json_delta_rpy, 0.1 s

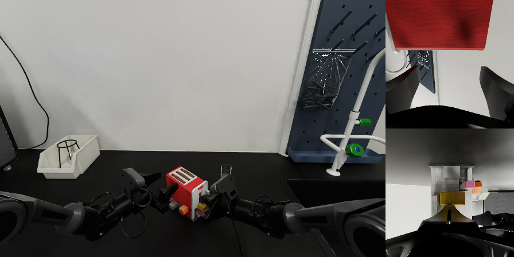R 465 -59 81, 66 67 -34, -72 70 0, 0. L 482 71 141, 71 -70 7, 71 71 -1, 80. Camera -1 -16 531, 92 0 -39, 0 -100 0

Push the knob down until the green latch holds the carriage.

{"right": {"position": {"x": -1.0, "y": -0.1, "z": 3.0}, "rotation": {"roll": -0.3, "pitch": 0.4, "yaw": 0.2}}}
